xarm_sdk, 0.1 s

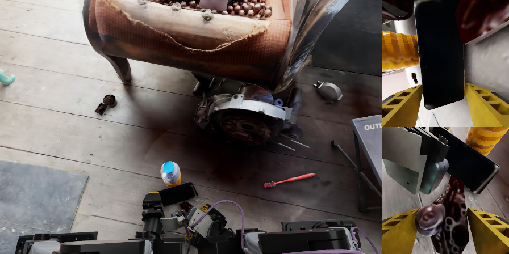R 50 -21 47, 36 54 -76, 82 -57 -2, 75. L 117 106 41, 77 -9 -64, -64 -10 -76, 69. Camera 68 16 867, 36 -4 -93, -5 -100 2
right.set_servo_cartesian([50.1, -20.7, 47.2, -178.7, -40.5, 54.4])
right.set_gripper_position(686)
left.set_servo_cartesian([116.7, 105.6, 41.0, -130.0, -7.7, -90.4])
left.set_gripper_position(631)

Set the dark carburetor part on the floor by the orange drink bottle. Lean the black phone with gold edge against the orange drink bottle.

right.set_servo_cartesian([54.6, -24.6, 46.4, -180.3, -40.8, 54.7])
right.set_gripper_position(318)
left.set_servo_cartesian([116.9, 105.9, 41.0, -129.9, -7.6, -90.4])
left.set_gripper_position(257)
